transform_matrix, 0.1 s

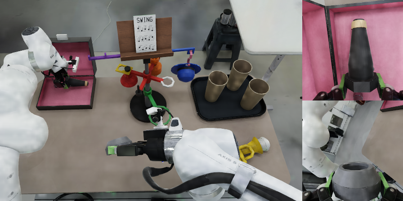R 246 99 328, 13 92 -37, 42 -39 -82, 83. L 715 430 47, 0 -10 -100, -100 -1 0, 57. Camera -1 -8 982, 54 0 -84, -2 -100 -1
right matrix: 0.898 0.420 0.135 0.246 0.047 -0.394 0.918 0.099 0.438 -0.818 -0.373 0.328; gripper: 0.083
left matrix: 0.012 -1.000 -0.001 0.715 -0.995 -0.011 -0.098 0.430 0.098 0.002 -0.995 0.047; gripper: 0.057

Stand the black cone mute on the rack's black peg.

right matrix: 0.898 0.418 0.134 0.255 0.049 -0.397 0.916 0.103 0.436 -0.817 -0.378 0.328; gripper: 0.043
left matrix: 0.003 -1.000 -0.003 0.712 -0.995 -0.003 -0.097 0.429 0.097 0.003 -0.995 0.081; gripper: 0.016
